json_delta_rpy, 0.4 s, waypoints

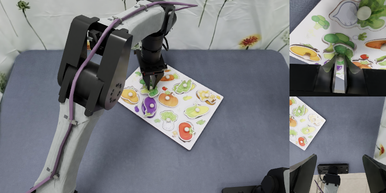R 269 -300 312, 46 -1 -89, -4 -100 0, 87. L 357 7 27, -5 3 -100, 14 -99 -4, 13. Camera -8 72 584, 50 -7 -86, -7 -100 4

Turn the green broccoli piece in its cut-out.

{"right": {"position": {"x": 0.0, "y": 0.0, "z": 0.1}}, "left": {"position": {"x": 18.6, "y": 6.4, "z": 24.9}, "rotation": {"roll": -0.8, "pitch": -5.8, "yaw": 34.5}, "grip": 0.00}}
